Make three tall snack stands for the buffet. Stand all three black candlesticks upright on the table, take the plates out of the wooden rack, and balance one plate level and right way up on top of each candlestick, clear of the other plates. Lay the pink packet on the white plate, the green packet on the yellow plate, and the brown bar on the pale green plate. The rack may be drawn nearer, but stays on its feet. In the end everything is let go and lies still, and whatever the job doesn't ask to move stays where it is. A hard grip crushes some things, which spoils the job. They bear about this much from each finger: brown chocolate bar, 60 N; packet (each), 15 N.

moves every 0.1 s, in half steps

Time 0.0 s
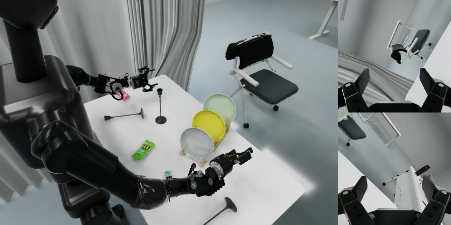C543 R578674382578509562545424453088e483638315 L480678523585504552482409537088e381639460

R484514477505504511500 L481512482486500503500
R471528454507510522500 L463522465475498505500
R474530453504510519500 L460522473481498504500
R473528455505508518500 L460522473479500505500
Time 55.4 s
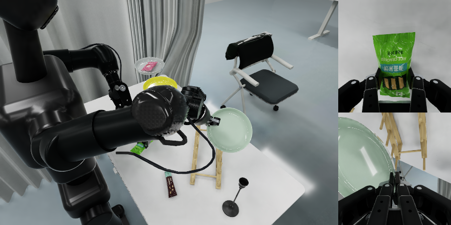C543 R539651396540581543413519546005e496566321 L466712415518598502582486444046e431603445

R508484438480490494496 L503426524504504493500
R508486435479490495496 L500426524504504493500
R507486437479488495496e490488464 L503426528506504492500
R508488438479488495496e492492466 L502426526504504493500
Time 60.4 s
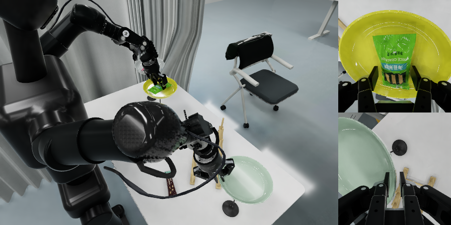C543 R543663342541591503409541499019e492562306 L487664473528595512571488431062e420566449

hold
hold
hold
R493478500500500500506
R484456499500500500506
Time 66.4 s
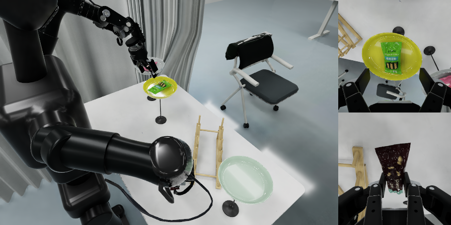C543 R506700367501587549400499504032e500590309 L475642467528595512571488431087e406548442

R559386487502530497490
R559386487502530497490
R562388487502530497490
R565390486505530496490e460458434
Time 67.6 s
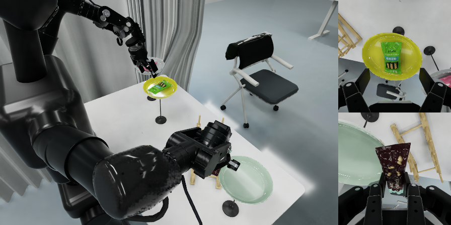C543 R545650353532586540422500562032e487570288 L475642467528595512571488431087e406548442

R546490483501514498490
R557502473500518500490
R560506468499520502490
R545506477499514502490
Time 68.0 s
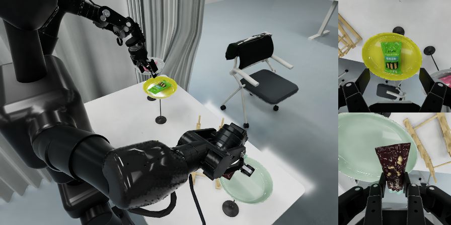C543 R555649349537586536430500571032e489571291 L475642467528595512571488431087e406548442

R534510482499512502490
R528514483499510502490
R526514484499508502490
R521510487499506502490
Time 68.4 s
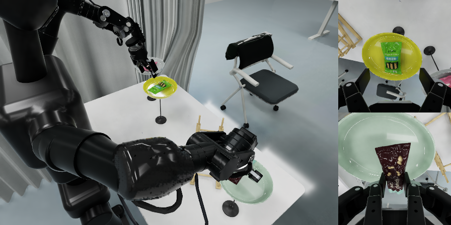C543 R561651345538586533434500575032e491572294 L475642467528595512571488431087e406548442

R517508490500506500490
R514508493e506512502
R513506492500504500490
R511508491499506502490
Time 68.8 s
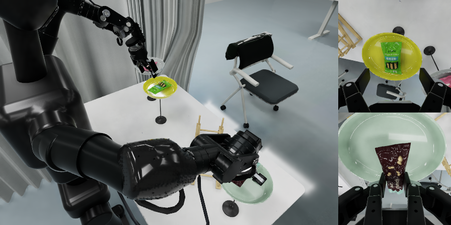C543 R564653344539586532437500578032e493573295 L475642467528595512571488431087e406548442

R513506492
R511504495
R505504496
hold
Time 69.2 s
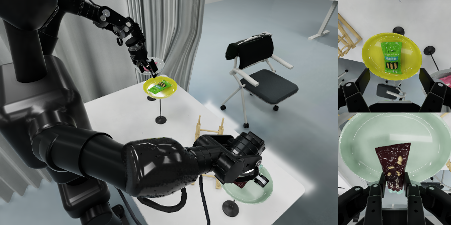C543 R566653343539587531438500578032e493574296 L475642467528595512571488431087e406548442

hold
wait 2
R501518498
R500534500
R498540499
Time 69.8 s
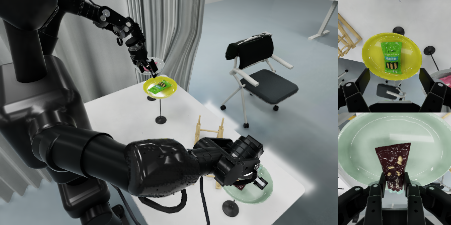C543 R566657343539586532438500578032e494575297 L475642467528595512571488431087e406548442

R498534499
R498528499
R498524499
R501514498500502500518
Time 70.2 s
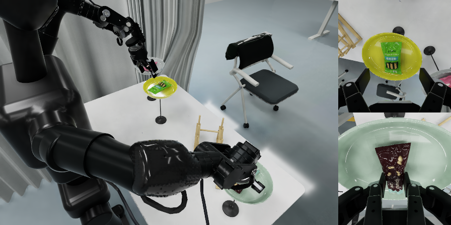C543 R566662343539586532438500578033e495577298 L475642467528595512571488431087e406548442

R501504498500502500518
R500500500500502500514
hold
hold
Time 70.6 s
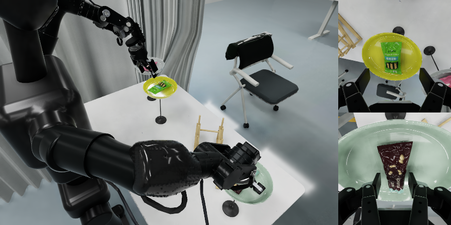C543 R566663343540586531438500579048e495577298 L475642467528595512571488431087e406548442

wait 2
R500478500
R500458500
R500434500501500498509
R496424499501500498509
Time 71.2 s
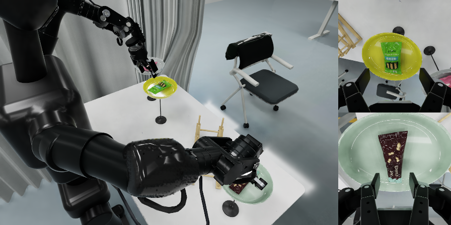C543 R565654343539587531439500579053e493574295 L475642467528595512571488431087e406548442

R475434498501500498524
R456450494501500498520
R442456490501500498525
R439450490501500498515
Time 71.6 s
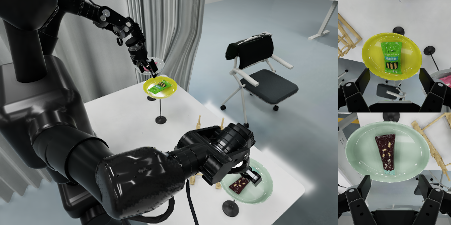C543 R555645341539587530438501579082e487571287 L475642467528595512571488431087e406548442

R465466495503500499509
R493486500
hold
hold
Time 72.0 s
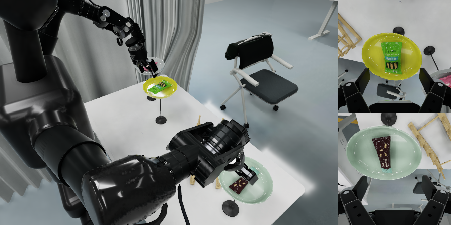C543 R552642341539587531438500579086e484571283 L475642467528595512571488431087e406548442

hold
hold
hold
hold
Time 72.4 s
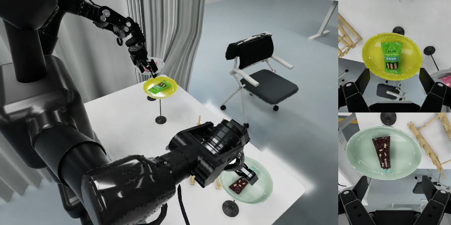C543 R552642341539587531438500579086e484571283 L475642467528595512571488431087e406548442

hold
hold
hold
hold
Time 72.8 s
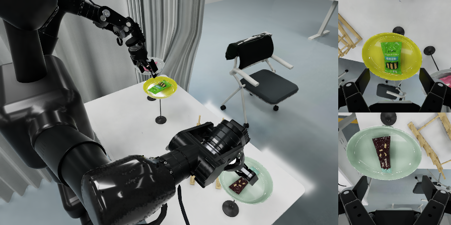C543 R552642341539587531438500579086e484571283 L475642467528595512571488431087e406548442

hold
hold
hold
hold
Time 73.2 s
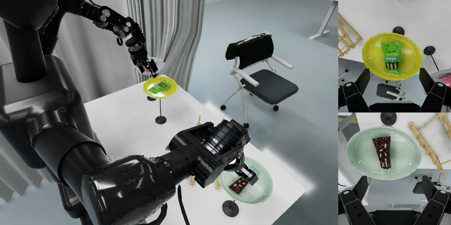C543 R552642341539587531438500579086e484571283 L475642467528595512571488431087e406548442

done
